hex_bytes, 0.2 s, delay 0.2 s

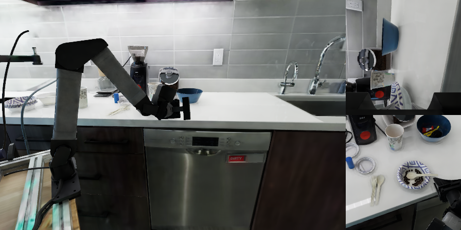R -50 259 759, 22 28 93, 7 95 -30, 30. Camera 300, 0 35 94, 100 1 0

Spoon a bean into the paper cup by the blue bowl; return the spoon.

7F180A8477F5802802988
